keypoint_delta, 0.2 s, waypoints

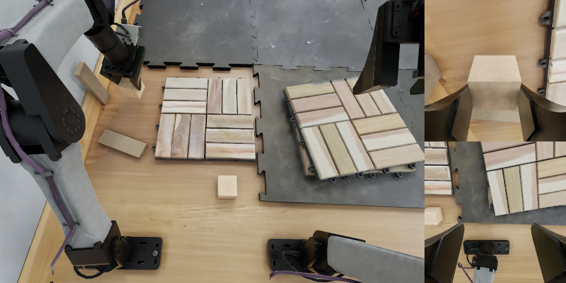R 277 251 205, 0 89 46, 100 0 -1, 87. L -253 477 402, 5 98 21, 98 -1 -21, 52. Camera 560, -1 92 40, 100 1 0

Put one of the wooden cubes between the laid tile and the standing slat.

R500500500500500500500500500 L476515520449500514527500486
